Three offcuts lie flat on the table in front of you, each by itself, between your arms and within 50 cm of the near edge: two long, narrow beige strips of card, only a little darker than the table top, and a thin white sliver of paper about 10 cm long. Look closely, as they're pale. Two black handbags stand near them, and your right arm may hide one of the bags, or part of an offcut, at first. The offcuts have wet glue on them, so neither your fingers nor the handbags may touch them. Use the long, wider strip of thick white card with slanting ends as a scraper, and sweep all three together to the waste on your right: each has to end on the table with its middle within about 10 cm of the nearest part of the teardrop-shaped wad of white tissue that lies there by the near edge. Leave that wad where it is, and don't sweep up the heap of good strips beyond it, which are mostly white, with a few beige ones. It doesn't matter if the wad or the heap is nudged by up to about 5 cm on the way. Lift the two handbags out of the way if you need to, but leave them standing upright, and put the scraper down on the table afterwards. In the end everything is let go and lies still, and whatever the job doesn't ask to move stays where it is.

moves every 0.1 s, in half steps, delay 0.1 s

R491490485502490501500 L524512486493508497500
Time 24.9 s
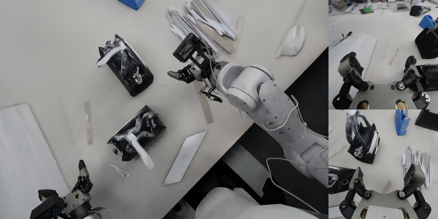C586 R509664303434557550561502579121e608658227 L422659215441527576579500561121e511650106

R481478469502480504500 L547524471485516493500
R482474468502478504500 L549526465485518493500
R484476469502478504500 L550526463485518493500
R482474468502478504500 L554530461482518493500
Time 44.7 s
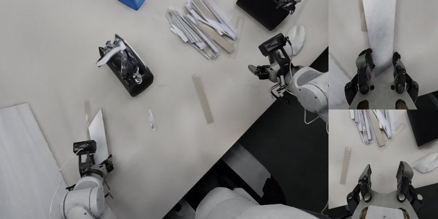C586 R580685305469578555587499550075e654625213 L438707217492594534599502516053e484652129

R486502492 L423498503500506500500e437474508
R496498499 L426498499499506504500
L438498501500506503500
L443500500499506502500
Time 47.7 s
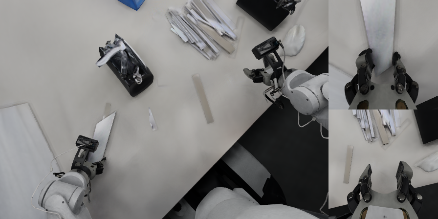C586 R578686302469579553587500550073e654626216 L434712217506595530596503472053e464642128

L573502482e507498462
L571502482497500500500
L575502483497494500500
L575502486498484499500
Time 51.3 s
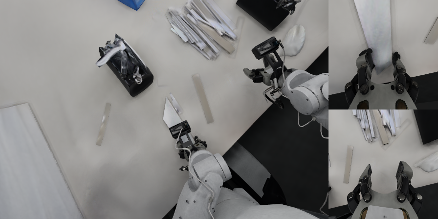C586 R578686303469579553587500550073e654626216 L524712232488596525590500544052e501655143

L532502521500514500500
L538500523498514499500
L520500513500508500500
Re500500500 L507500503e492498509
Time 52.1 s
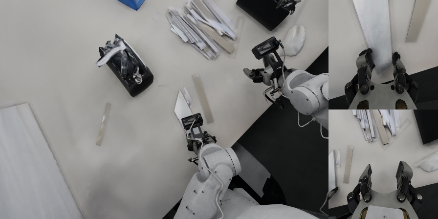C586 R578686303469579553587500550073e654626216 L532712237491596527594500533052e502653150

Re500500500 L512502504e501498508
L510502503500504500500
L510502503500506500500
L515502504500506500500
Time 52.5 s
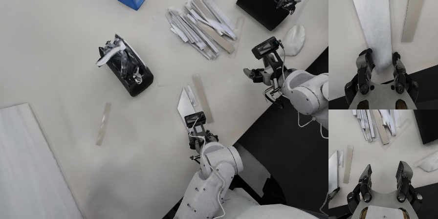C586 R578686303469579553587500550073e654626216 L534712239492596527596500530052e502653152

L513500506500506500500
L513500506498506499500
L507500503
hold
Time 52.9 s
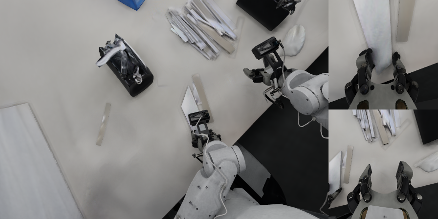C586 R578686303469579553587500550073e654626216 L536712240493596527597500526052e503653153

hold
hold
L500502500500500500514
L500502500500500500513
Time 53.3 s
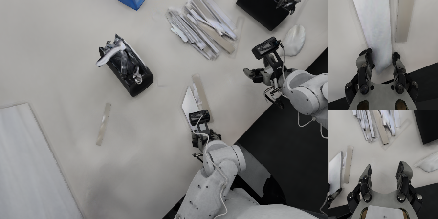C586 R578686303469579553587500550073e654626216 L536712240493596527597500526052e503652154

L500500500500500500509
hold
hold
hold
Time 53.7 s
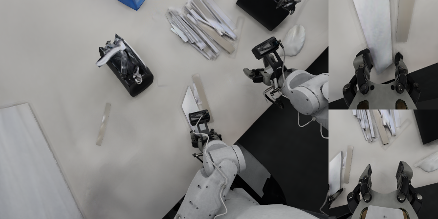C586 R578686303469579553587500550073e654626216 L536712240493596527597500526065e503652154

hold
Re498500499 Le492498507
Re498500499 Le483496512
L489500501505492507500
Re500500500 L489500501505492507500e494500501
Re500500500 Le487496507
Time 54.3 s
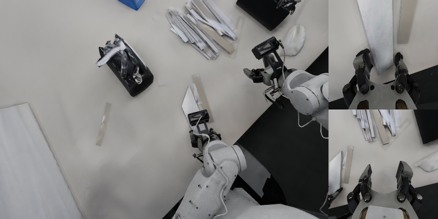C586 R578686302469579553587500550073e654626215 L535712240490595528596501528065e501652155

L496500499505492504500
L492498501503492505494
L500500497502498501494
L503500500500500500488
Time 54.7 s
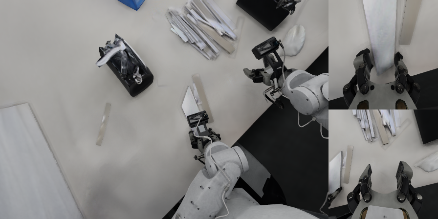C586 R578686302469579553587500550073e654626215 L534712240487595530595503532062e500652155

L503500500500500500488
L501502498498500499488
L501502498500498500488
L500502500500498500488
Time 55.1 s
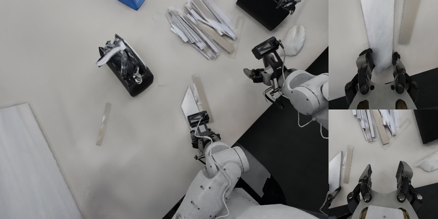C586 R578686302469579553587500550073e654626215 L535712240487595530595503532051e500652155

L500502500500500500494
L498502499500500500494
L489476494500500500494
L478448490500500500504
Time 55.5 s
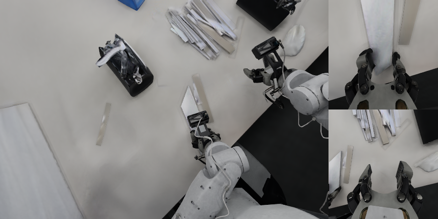C586 R578686303469579553587500550073e654626215 L535712240487594530595503532051e500652155

L454454486503502500500e481508467
L441476481503504500500e488514444
L442498466
L441496468501502498500
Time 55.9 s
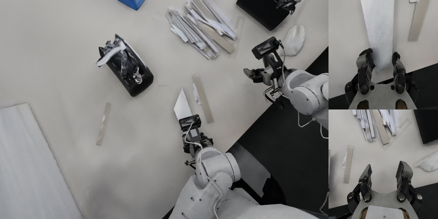C586 R578686303469579553587500550073e654626215 L525706236487595530595503530051e495653149

L438496468
L437498470501502498500e477502448
L439496471501504498500e479500450
L438496468
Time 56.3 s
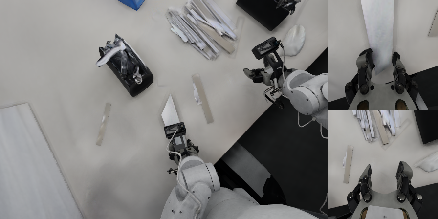C586 R578686303469579553587500550073e654626215 L513705229489595530596503527051e488653139

L437496470500502500500
L436496474502504501500
L432496476502504501500
L434498477500504500500e448476466
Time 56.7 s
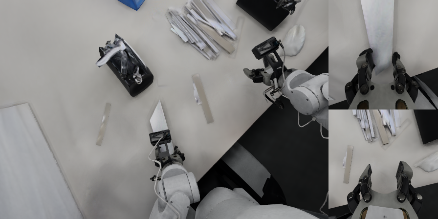C586 R578686303469579553587500550073e654626215 L500705224490595530597503524051e481651130

L431496480500504500500e444472470
L423494484503506503500
L429494486503506503500
L428496488502506501500
